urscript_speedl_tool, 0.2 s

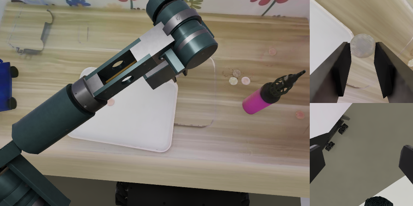R 613 175 -14, -1 100 2, 77 -1 64, 80. L 49 497 205, 15 99 8, 85 -17 50, 25. Camera 585, -2 97 25, 100 2 0

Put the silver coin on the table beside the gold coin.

speedl(in_tool([0.000, 0.000, 0.000, 0.00, 0.00, 0.00]), a=5) # right
rq_move(0) # right
speedl(in_tool([-0.115, 0.208, 0.061, -0.36, 0.01, -0.04]), a=5) # left
rq_move(191) # left
